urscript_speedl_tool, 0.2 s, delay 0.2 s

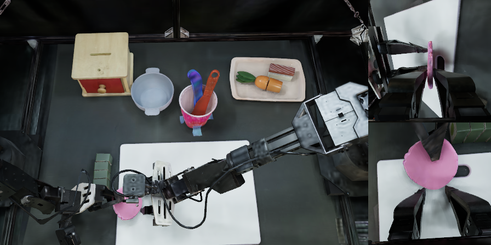R -93 890 180, -58 81 -3, -3 1 100, 34. L -151 857 179, 75 66 3, -66 75 1, 6. Camera 909, 1 91 41, 100 -1 0

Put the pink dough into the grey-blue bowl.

speedl(in_tool([-0.011, 0.000, -0.074, 0.00, 0.00, 0.00]), a=5) # right
rq_move(119) # right
speedl(in_tool([-0.002, -0.065, -0.102, 0.02, -0.01, 0.00]), a=5) # left
rq_move(255) # left
